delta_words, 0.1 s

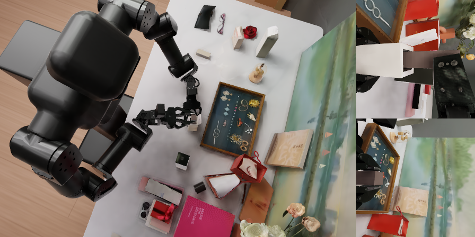R 61 1016 280, 99 15 5, 5 -1 -100, 25. L 70 1140 281, 5 24 -97, -100 2 -5, 43. Camera 1198, 0 96 26, 100 0 0

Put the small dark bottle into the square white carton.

R left 2 down 7 away 1 tipaway 0 close 5 L right 0 close 43
